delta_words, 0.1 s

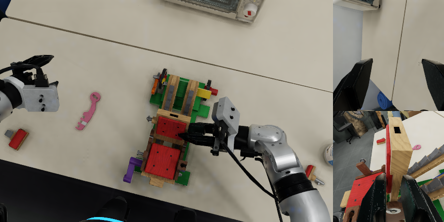R 37 649 130, -96 23 15, 24 42 88, 14. L -243 626 255, 44 59 67, -4 76 -64, 58. Camera 808, 0 97 26, 100 0 0

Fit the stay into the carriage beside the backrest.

R right 0 close 14 L right 10 away 3 tipaway 6 cw 5 tipleft 8
